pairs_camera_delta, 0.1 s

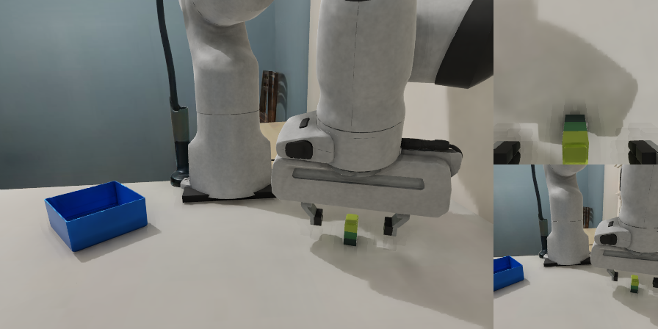R 138 74 444, 12 82 55, -94 -8 33, 78. Camera 233, -3 -95 -30

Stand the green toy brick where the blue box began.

position x=-1 y=-21 z=-3 rotation rx=+0.9 ry=+0.5 rz=-0.3
